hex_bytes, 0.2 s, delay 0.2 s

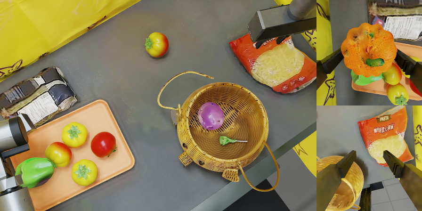R 281 934 406, -6 100 4, 97 5 24, 49. L -376 996 168, -16 97 20, 82 2 57, 73. Camera 1116, 0 97 25, 100 0 0

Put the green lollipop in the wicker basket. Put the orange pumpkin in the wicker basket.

7FD7F57FE8078067F7756800800800800800800733
